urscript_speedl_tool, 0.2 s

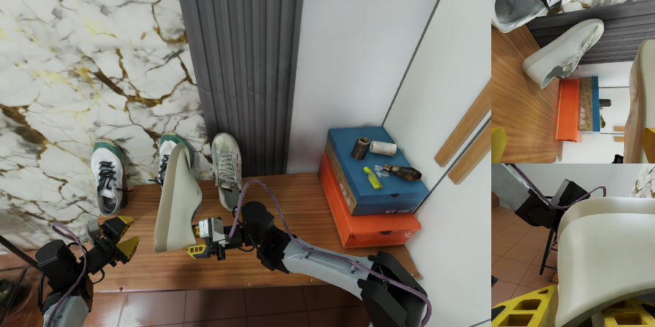R -151 578 286, -99 1 -14, -13 -29 95, 22. L -333 644 356, 58 13 81, 16 -99 5, 94. Camera 872, -1 72 69, 100 2 0

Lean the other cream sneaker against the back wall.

speedl(in_tool([-0.021, 0.053, -0.122, -0.48, -0.56, -0.15]), a=5) # right
rq_move(255) # right
speedl(in_tool([0.020, 0.003, -0.045, 0.00, 0.11, 0.03]), a=5) # left
rq_move(0) # left
